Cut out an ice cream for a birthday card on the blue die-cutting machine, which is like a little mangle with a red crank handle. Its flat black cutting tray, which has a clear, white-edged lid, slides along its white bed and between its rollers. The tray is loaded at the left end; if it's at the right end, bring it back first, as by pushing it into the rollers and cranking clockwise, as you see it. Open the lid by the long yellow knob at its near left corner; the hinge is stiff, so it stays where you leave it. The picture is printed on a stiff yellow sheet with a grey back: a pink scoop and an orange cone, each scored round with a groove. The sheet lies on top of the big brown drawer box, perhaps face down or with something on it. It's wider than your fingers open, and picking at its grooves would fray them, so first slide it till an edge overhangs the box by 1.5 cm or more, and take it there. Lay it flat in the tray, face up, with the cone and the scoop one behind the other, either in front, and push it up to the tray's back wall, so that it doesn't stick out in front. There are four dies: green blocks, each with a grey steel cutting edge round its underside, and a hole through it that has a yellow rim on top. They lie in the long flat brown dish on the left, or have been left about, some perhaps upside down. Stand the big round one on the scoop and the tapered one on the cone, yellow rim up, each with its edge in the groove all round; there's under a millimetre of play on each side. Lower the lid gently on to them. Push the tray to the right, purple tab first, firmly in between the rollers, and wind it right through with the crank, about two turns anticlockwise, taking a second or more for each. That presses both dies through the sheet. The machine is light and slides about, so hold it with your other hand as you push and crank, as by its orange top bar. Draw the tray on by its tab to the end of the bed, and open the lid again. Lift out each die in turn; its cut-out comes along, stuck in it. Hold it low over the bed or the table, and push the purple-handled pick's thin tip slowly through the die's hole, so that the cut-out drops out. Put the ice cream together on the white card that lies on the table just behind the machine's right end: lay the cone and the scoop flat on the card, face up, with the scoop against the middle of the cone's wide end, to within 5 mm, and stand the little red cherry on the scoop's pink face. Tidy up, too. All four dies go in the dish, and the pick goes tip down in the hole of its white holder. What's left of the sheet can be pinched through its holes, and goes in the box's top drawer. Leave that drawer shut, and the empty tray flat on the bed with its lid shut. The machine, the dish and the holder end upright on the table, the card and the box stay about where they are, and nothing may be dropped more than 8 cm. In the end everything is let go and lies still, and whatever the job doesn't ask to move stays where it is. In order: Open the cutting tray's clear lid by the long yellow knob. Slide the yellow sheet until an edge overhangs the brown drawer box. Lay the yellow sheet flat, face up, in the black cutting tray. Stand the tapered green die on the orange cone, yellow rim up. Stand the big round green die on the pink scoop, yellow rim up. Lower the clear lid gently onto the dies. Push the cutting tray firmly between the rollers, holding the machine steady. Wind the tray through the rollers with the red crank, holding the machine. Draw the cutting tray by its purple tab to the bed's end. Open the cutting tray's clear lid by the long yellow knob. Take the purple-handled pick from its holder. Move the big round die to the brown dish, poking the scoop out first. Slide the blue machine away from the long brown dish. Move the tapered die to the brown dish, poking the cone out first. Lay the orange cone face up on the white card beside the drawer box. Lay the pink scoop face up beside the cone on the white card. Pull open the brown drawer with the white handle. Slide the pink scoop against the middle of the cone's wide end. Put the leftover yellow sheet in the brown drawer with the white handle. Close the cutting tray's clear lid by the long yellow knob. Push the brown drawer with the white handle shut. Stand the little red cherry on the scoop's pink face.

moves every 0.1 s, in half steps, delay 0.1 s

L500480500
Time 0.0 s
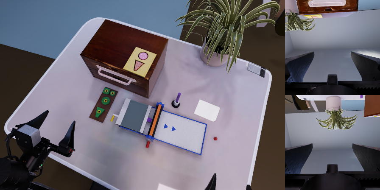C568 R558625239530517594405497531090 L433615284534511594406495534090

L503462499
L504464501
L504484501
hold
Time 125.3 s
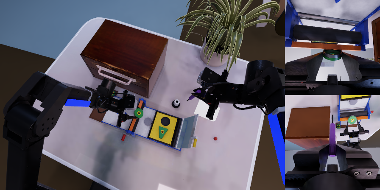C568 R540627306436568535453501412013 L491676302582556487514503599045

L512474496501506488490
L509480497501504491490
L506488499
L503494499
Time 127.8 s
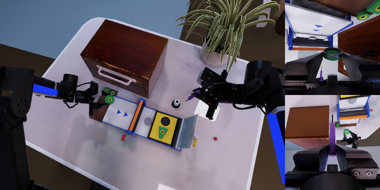C568 R540627306435568534453500412013 L454677320587549509489501599045

L447540524499490497490
L448536523501490498490
L456532518500490500490
L464532517501492498490
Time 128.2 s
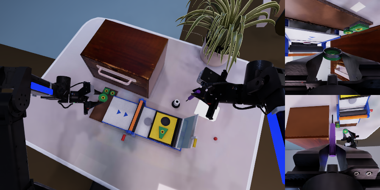C568 R540627306435568534453500412013 L444683325587548515482501598045

L476534510498494499490
L486536503
L501536498
L506536495
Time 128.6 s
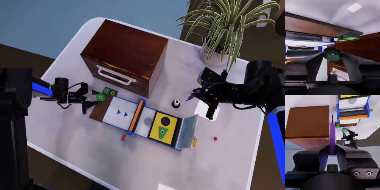C568 R540627306435568534453500412013 L440690328586547519479500598045

L509528494
L505524496
L501524498
L499526497
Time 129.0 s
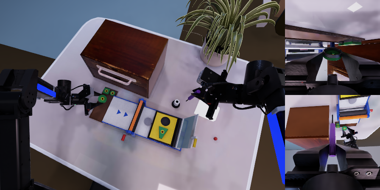C568 R540627306435568534453500412013 L442694327587547518479500598045

L499520494
L498518496
L499520497
L499518494
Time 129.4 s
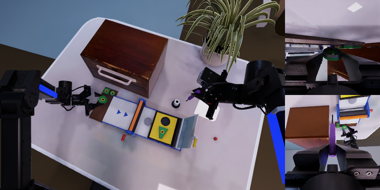C568 R540627306435568534453500412013 L442696327587547518479500598045

L501516496
L499514497
L499514494
L499510494
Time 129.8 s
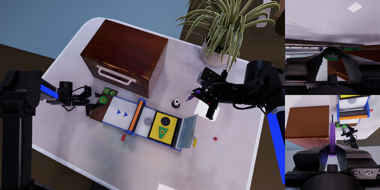C568 R540627306435568534453500412013 L442697327587547518479500598045

L499510494497498501514
L499510494497498501512
L499510494497500501508
L499506497
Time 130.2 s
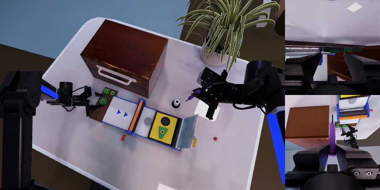C568 R540627306435568534453500412013 L442698327587546519479500598056

L499504497
hold
hold
hold
hold
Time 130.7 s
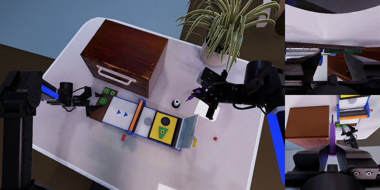C568 R540627306435567534453500412013 L442698327587547518479501598056

hold
L494482498
L489462498
L491454499498498503500
L497456501497496505500
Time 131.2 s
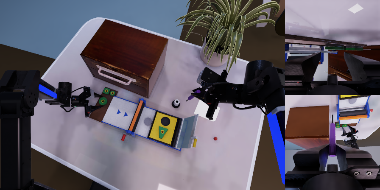C568 R540627306435567534453500412013 L441695326586547517479502598056

L526456486476490518495
L551452474456484528495
L576442467445474538492
L581440459442464543494
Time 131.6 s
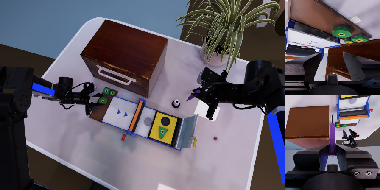C568 R540627306435567534453500412013 L447686322578561513472515595051

L581438459450452548493
L579438459461446551500
L577438461466444550495
L576438460468442551500
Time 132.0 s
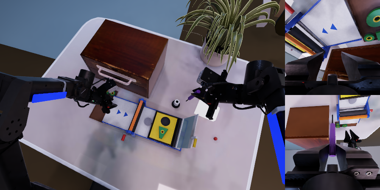C568 R540627306435567534453500412013 L466672313549587509440526575042

L576460460477440547500
L574480459488438545500
L566508463501442537500
L557522473510446531500
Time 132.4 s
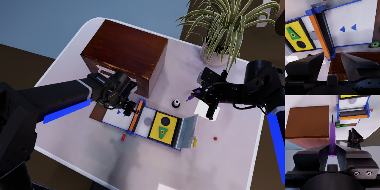C568 R540627306435567534453500412013 L480667305522597511416513553040

L532528488511462520500
L515524503509476511500
L504526512508486503500
L502530516507492500500
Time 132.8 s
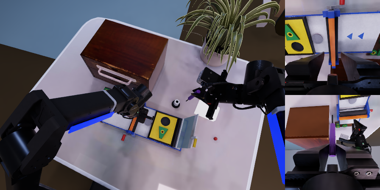C568 R540627306435567534453500412013 L486673300507598516407501537040

L503518514506496499500
L502504511506496499500
L502496511506496499500
L502496511
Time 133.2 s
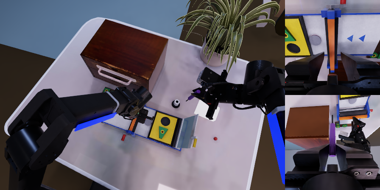C568 R540627306435567534453500412013 L486677301507598517406500535040

L502494511
L502494511
L503494509
L503496507
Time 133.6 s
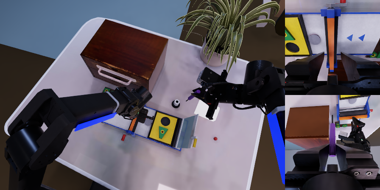C568 R540627306435567534453500412013 L486677301506598518406500534040

L502498504
hold
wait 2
L499510502
L497522501
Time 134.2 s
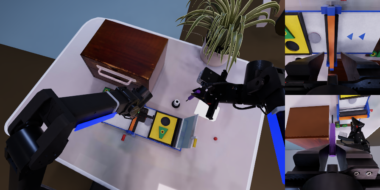C568 R540627306435567534453500412013 L487677302507598519406500534040

L497526501500500500493
L496526499499500502493
L496518499499500502493
L496512499
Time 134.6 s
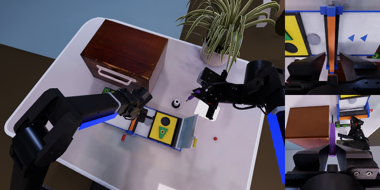C568 R540627306435567534453500412013 L487681302507598519406500534032

L497506501500500500468
L497504501500500500469
L496504499499500502483
L493504500499500502488
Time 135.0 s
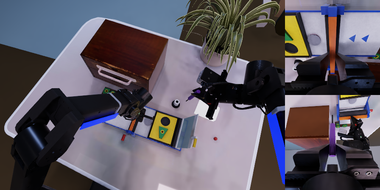C568 R540627306435567534453500412013 L487681302508598519406501534013

L493504500499500502488
L494504498499500502488
L501504496
L506504495
L516504494
L527504492
L542502488
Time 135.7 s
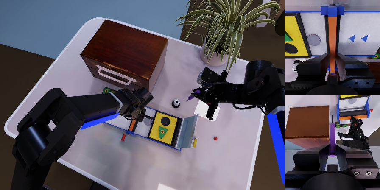C568 R540627306435567534453500412013 L487681302506598519406499534013

L555502484
L562502480499500494490
L567502476497500493490
L568502474496500492490
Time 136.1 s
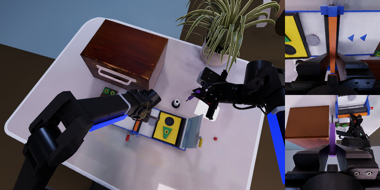C568 R540627306435567534453500412013 L494681302502598522406495533013

L567504473494500491490
L565504472494500491490
L562502472494502491490
L558502472494502491490
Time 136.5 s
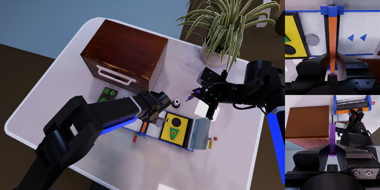C568 R540627306435567534453500412013 L502681300502598522405495532013

L555502472494502491490
L547504474494502491490
L541504475495502494490
L533504479495502494490
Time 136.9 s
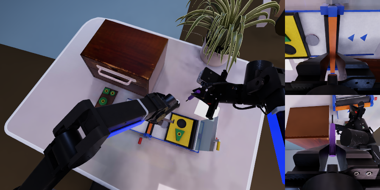C568 R540627306435567534453500412013 L508681299503598522405496532013

L525504481495502494490
L520504482495502494490
L520504482495504494490
L520504482495502494490
L518504484495502494490
L518502484495502494490
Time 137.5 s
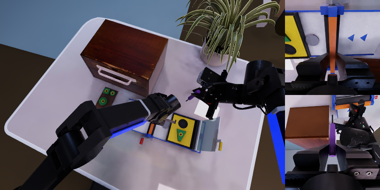C568 R540627306435567534453500412013 L509681298503598522405496531013

L516502484495504494490
L515504486495504494490
L515504486495504494490
L507502493498502496490
L499500502500500500490
L499498502500500500523
L497498501500500500524
L496492502500500500520
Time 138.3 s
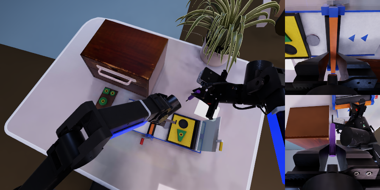C568 R540627306435567534453500412013 L510681297505598521405498532025

L487482513504498505505
L483460518504496505500
L483440518505496503500
L488434518507496505500
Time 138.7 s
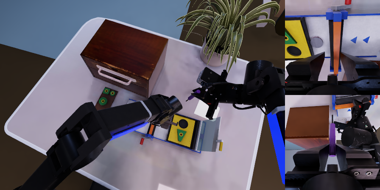C568 R540627306435567534453500412013 L510679295505598519406499533037

L489444517507496505500
L489464509504504505500
L490474508503510502500
L506486502501534496511
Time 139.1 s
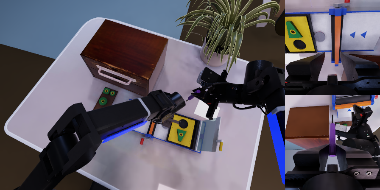C568 R540627306435567534453500412013 L512671295507598519406500535037

L521494495500554490511
L537506474504578481513
L546512457508592474508
L553512439514600466511
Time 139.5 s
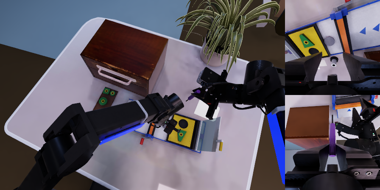C568 R540627306435567534453500412013 L517674289521597510425509566053

L555510433519602462507
L550506452519588465508
L546502471517574468500
L543506498519564472500
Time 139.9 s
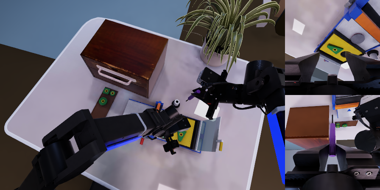C568 R540627306435567534453500412013 L529677275548588493484517597065

L541512511521558473500
L545510530522554471500
L547508542523552470500
L528512536516536480500
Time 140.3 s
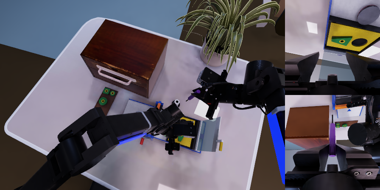C568 R540627306435567534453500412013 L537680275557580483517508598065

L512514525511520491500
L499522516507508497500
L494530515
L493522514
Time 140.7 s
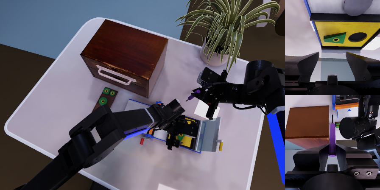C568 R540627306435567534453500412013 L541685277561577479531502595065

L493506517
L495496518
L495496518
L495496518
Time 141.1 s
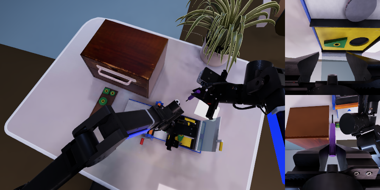C568 R540627306435567534453500412013 L541686277561577479531502595065

L493496517
L494498513
L497498508
L498498503
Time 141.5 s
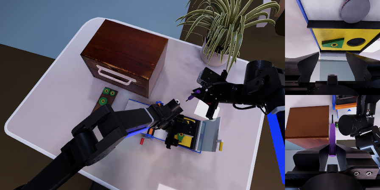C568 R540627306435567534453500412013 L540686279561577480531501595065

L498498503
L499498504
hold
hold
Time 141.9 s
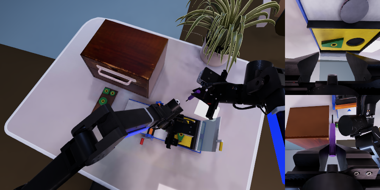C568 R540627306435567534453500412013 L540686279561577480530501595065

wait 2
L500514500
L501526498
L501534498
L498538499
L500528500
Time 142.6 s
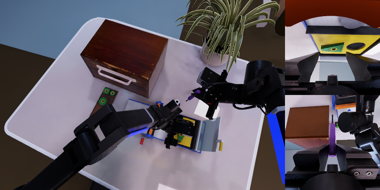C568 R540627306435567534453500412013 L540689279560577480530501595065

L502520501
L502512501
L502510501
L500508500
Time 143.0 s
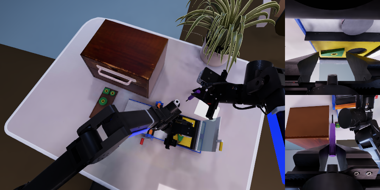C568 R540627306435567534453500412013 L540692279561577480530501595065

L500506500
L500506500500502500492
L500508500500502500492
L498506499498502499484
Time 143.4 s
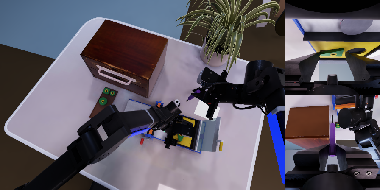C568 R540627306435567534453500412013 L540692279561577481531500595061

L498506496497500501484
L498506499499500502484
L497506501501500503492
L497504501502500501492
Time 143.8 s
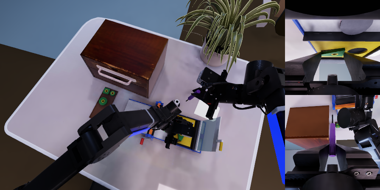C568 R540627306435567534453500412013 L541692279561576479531500595053

L497504501502498501492
L497504501
L497504501
L498504499
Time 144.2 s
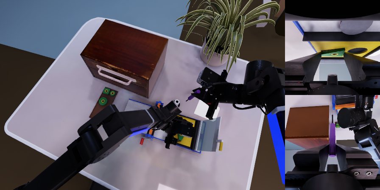C568 R540627306435567534453500412013 L541692279562576480532500595053

L497504501
L497500501
L497496501
L497490501
L496484499
L497472501
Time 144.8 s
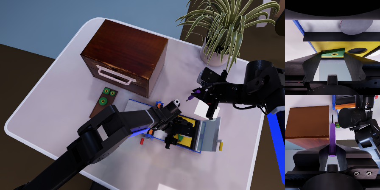C568 R540627306435567534453500412013 L540692279561577481531500595053

L501460498
L504454501
L506454502
L506466499
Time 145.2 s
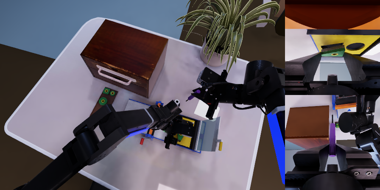C568 R540627306435567534453500412013 L539688279560578481530500595053

L507476497
L506482499
L507482500
L508482498
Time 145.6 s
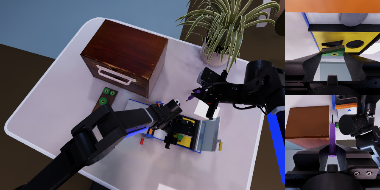C568 R540627306435567534453500412013 L539687279559578481530500595053

L510482500499502494490
L508484498
L507488497
L506492499
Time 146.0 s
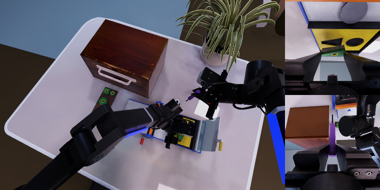C568 R540627306435567534453500412013 L540685279560578481531500595053

L503496499
hold
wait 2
L502492501
L500484500
